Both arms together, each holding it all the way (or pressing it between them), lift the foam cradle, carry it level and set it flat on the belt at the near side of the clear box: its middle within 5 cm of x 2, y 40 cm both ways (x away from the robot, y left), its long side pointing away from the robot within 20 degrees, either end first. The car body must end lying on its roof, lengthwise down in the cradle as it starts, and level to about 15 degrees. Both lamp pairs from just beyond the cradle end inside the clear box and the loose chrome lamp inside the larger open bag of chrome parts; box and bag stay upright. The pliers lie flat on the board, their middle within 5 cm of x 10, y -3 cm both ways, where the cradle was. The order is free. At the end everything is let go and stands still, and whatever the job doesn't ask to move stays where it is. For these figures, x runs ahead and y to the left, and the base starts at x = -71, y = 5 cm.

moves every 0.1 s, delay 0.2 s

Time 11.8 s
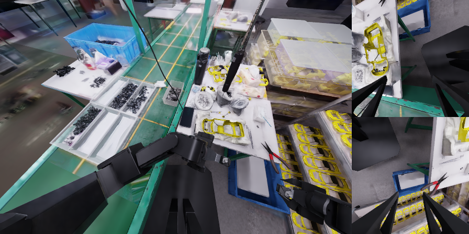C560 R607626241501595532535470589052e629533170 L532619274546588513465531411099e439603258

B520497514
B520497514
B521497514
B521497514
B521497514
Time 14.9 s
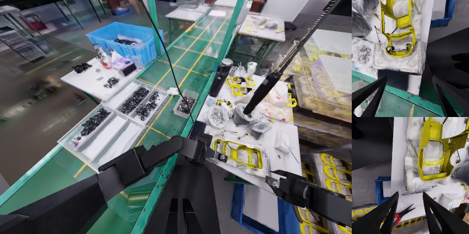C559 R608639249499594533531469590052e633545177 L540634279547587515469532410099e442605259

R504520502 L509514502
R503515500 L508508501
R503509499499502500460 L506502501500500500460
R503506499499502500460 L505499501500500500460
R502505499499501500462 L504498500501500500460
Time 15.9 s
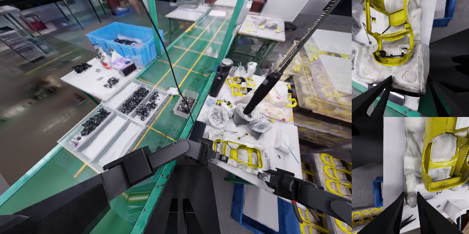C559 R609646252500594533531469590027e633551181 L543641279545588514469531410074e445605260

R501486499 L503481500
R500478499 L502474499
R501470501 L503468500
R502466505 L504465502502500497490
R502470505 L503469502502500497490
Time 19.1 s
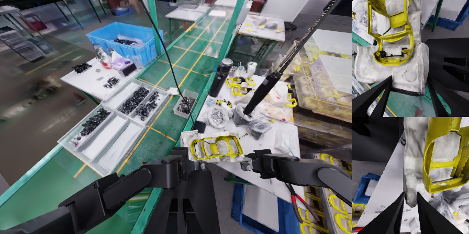C559 R582631270488595529489470595026e638561206 L510625267537587532509531405074e420604231

R463502526500489503490 L469503494500488502490
R464503524499490503490 L470504493499488502490
R464503525500490503490 L471503495500488502490
R463503526500490503490 L472503496500488502490
R463503527500490502490 L473503497500489502490
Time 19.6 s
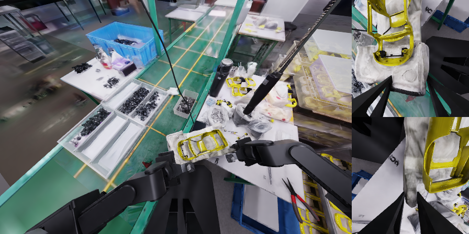C559 R568631281483595526471470591026e632575222 L498625264530588538527530409074e411599219

R464502527499490503490e482515547 L474502499500489502490
R464502527499490503490e484508550 L475502500500489501490e493490475
R465502527499490502490 L477502500500489501490e495491475
R464503527499490501490 L477502499500488502490
R465503528499491501490e480501550 L479502501500489502490
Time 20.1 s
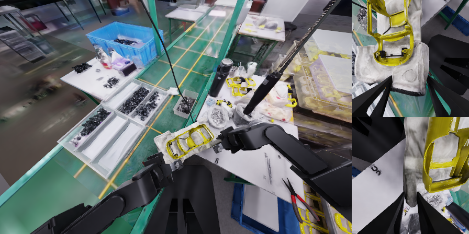C559 R554631293477595522456470584026e625581241 L488625263523588542543529415074e407595209

R465502528500491501490e482494551 L479501503501489502490
R466501527500489501490 L480501503501490501490
R465502526499489501490 L480501503500490502490
R465502526499490501490 L480501504500490502490
R465501527499491500490e476484550 L482501505500490502490
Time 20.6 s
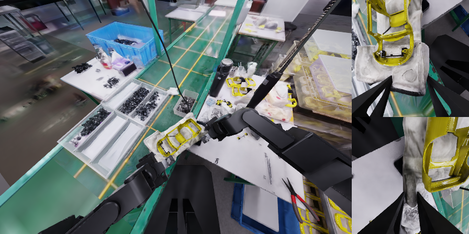C559 R540631305473595518443469576026e616580262 L480625265515588545557529423074e406593203

R465501526499490500490e476478551 L483502505500490501490
R467501526499489499490 L483502505500490501490
R467503527501490499490 L484504506500490501490
R467506525500490499490 L485506506500490501490
R470506524500491498490e468476541 L487507506499490501490e510503488
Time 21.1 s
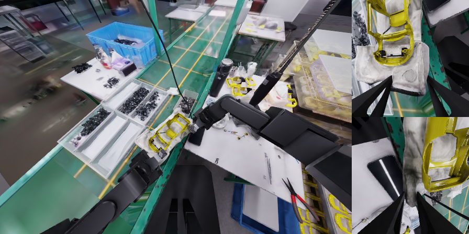C559 R526631317468594513432468566026e605574281 L473625268506588547568531434074e406592199

R472514523500492498490e468478536 L488516506499491501490e512503487
R476523520499492497490 L490526504499491500490
R482522513500495498490 L491525501499494501490
R488525507499497498490 L493529498498496502490
R491528507500497498490 L495533500499497501490
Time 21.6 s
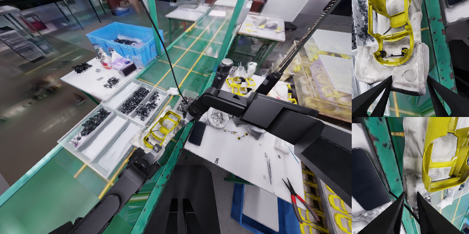C559 R515638327468594510424468557026e594568295 L469631271501588548576530443074e410593196

R492526506 L495532500499497502490
R494521503 L495526498499498502490
R496513501 L496518498
R496509501 L495514497
R496506501500500499523 L496510497498499502521
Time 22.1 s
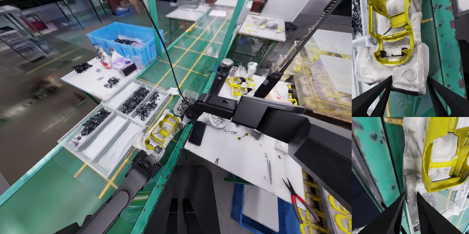C559 R513648329468594509423469555026e588569296 L469641272501588548578530444074e411593195

R496505501500500499523 L496508497498499502521
R496503501500500500521 L497506497499499502519
R498504501499500499505 L496506497
R500505500 L497506497
R499503501 L497506496
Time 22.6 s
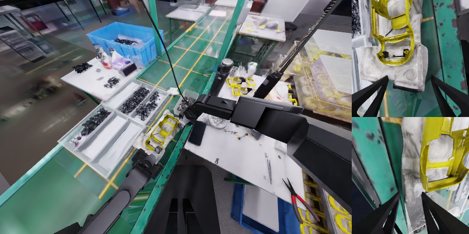C559 R512648329468594509423468555047e587569297 L468642272500587549578530445093e412593195

L498504497
R503494500 L499494494
R506485499 L500485490
R509466499 L502468481
R511451498501499503500 L503455476
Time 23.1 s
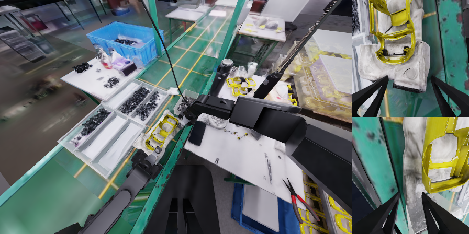C559 R513649327471595507422472556047e588568297 L467642271498588547578531445093e412593194

R508460506503499503500 L503466484
R500476509504499503500 L501483494501502498500
R498490504 L499496498
R498492502 L498499498
R498492502 L499498499
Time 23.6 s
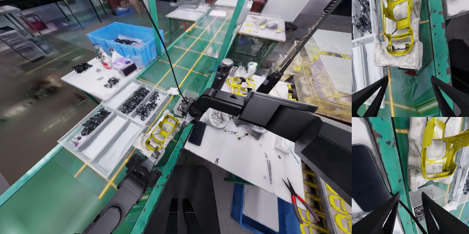C559 R517639326470595507422471556047e594566296 L468631265498588548579530446093e411590189

R497492502 L498498498
R498493502 L500498499
R499494503
R500496503
R501498502
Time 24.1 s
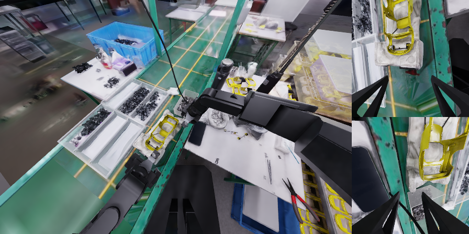C559 R516637326469595508422470555047e594566296 L468630265499588548578531446093e410589189

hold
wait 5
R507497491500508500500
R515494482500516500500
R517497471499519503500
R517503464497518502500
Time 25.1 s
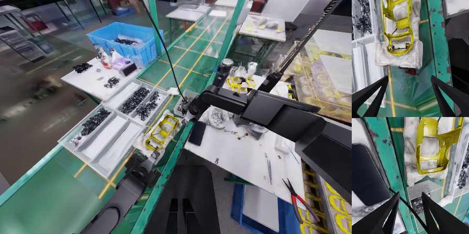C559 R519632328471594516429468563047e597568292 L468630265499588548578531446093e410589189

R516498469499518502505
R516495474500518502505e520519463
R518498471499518502500e522513464
R522500470499518501500
R521501468499518502500
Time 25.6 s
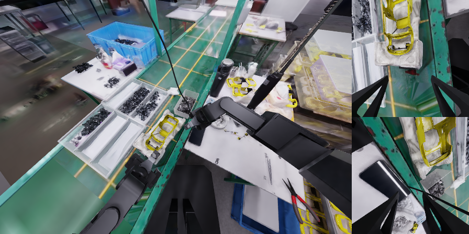C559 R529630316476594524456467583051e607581272 L468630265499588548578531445093e410589189

R522502467499517502500
R524502468500517504505
R527503468500517504505
R531505468500517503505
R530505470501517503500
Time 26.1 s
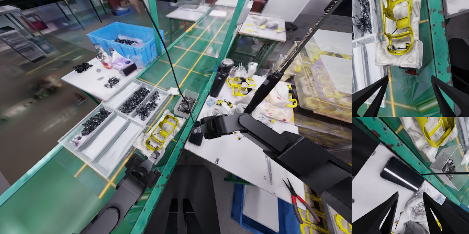C559 R541629304481592533488464593054e617584253 L468630265499588548578531445093e410589189

R519505478500510501500
R518506477499510502500
R523504478501515504500
R522507476499510500500
R521508474498510500505
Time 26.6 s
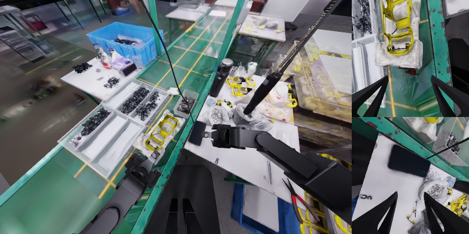C559 R553628296485590541516461591056e625582236 L468630265499588548578531446093e410589189

R523503480501515503505
R520507476498510501500
R521508474498510501500
R524503480502516503500
R521507476499510500500
